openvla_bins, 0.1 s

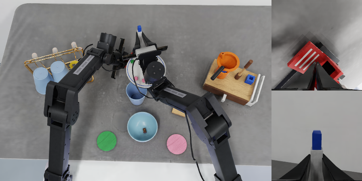R 15 -214 908, -26 -95 20, 97 -24 9, 16. L -34 -136 1068, 52 -2 86, 27 -94 -19, 0. Camera 976, -2 -37 -93

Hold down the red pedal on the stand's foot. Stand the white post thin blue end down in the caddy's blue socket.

129 126 126 128 128 128 0 128 128 127 128 128 128 0
